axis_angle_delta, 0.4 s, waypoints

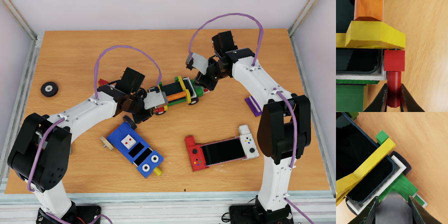R 466 -121 89, 23 45 -86, 90 -45 1, 30. L 355 47 56, 17 -48 -86, -95 -32 -1, 12. Camera 0 -3 863, 40 -1 -92, -1 -100 1

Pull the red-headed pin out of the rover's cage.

right position: 0.0 0.0 0.0; gripper: 1.5
left position: -0.5 1.5 0.1; rotation: 0.91 0.39 0.15 0.3; gripper: 0.0
